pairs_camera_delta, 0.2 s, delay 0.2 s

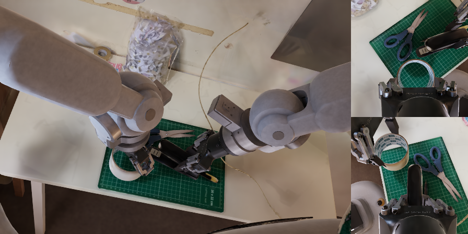R 11 103 898, -56 34 75, 35 -73 59, 31. L -102 92 857, -10 38 92, 72 67 -19, 79. Camera 846, 27 -52 -81

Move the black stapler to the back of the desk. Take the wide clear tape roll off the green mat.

R: position x=+40 y=-28 z=+34 rotation rx=+1.2 ry=-1.2 rz=-2.4 grip=-31 | L: position x=-32 y=-9 z=-2 rotation rx=-0.4 ry=+1.8 rz=+3.1 grip=-10
